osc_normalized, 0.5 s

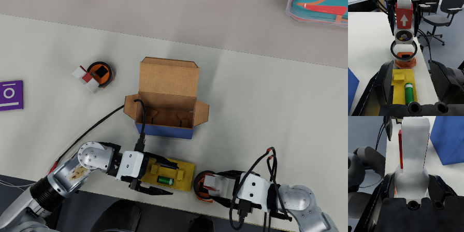R 196 -97 82, -4 86 -51, 100 4 -2, 42. L 182 2 78, 3 -98 -21, -100 -4 2, 48. Camera 115 -26 899, 24 7 -97, 28 -96 0

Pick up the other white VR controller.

[0.000, 0.003, 0.002, 0.000, 0.000, 0.000, 0.32, 0.036, 0.001, -0.041, 0.045, 0.009, -0.005, -0.14]
